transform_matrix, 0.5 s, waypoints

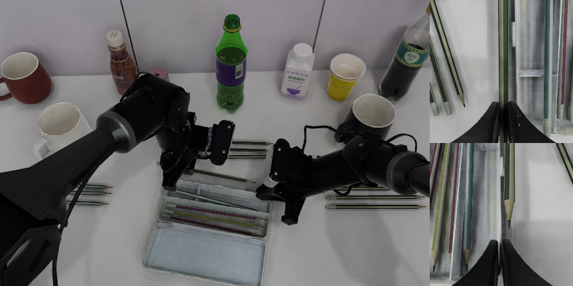R 339 -82 29, 12 65 -75, 98 -19 -1, 2. L 376 58 63, 7 -10 -99, -97 23 -9, 6. Camera 5 1 713, 55 1 -84, 0 -100 -1
right matrix: 0.152 0.981 0.123 0.339 0.738 -0.195 0.646 -0.082 0.657 -0.007 -0.754 0.029; gripper: 0.002
left matrix: -0.235 -0.969 0.073 0.376 -0.969 0.227 -0.101 0.058 0.081 -0.095 -0.992 0.063; gripper: 0.006

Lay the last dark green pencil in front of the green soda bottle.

right matrix: 0.151 0.981 0.123 0.339 0.738 -0.195 0.646 -0.082 0.657 -0.006 -0.754 0.029; gripper: 0.000
left matrix: -0.053 -0.986 0.159 0.415 -0.995 0.039 -0.091 0.017 0.083 -0.163 -0.983 0.042; gripper: 0.001
